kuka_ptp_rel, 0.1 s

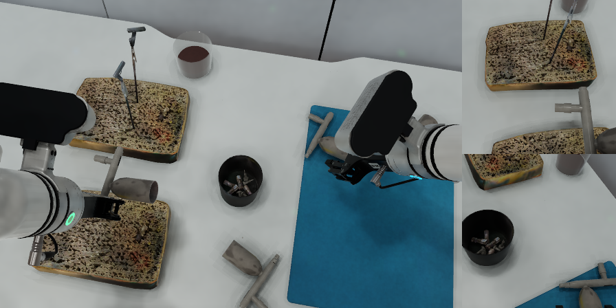R joints 56 86 -144 -67 80 37 -30, 466 -82 94, 34 39 -85, 89 -42 16, 41. L joints -46 -66 151 123 -44 -67 -91, 314 217 138, 36 -1 -93, -2 -100 0, 9. Camera 114 10 775, 42 8 -90, 19 -98 0

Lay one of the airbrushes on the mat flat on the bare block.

R: PTP_REL {A1 -2.84, A2 0.42, A3 2.96, A4 3.11, A5 6.71, A6 0.07, A7 -15.28}
R: GRIP(41.9)
L: GRIP(0.0)
